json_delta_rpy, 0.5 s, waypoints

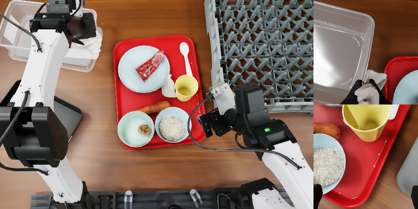R 252 -147 132, 44 34 -83, 48 -87 -10, 92. L 514 234 191, 55 -2 -83, 4 -100 6, 10. Camera 43 32 891, 30 -2 -95, -3 -100 1

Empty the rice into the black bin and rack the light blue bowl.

{"right": {"position": {"x": 6.4, "y": 23.6, "z": 1.6}, "rotation": {"roll": -1.3, "pitch": 6.6, "yaw": 8.1}}, "left": {"position": {"x": 39.3, "y": 57.6, "z": 38.0}, "rotation": {"roll": 2.8, "pitch": -5.7, "yaw": -3.2}, "grip": 0.00}}
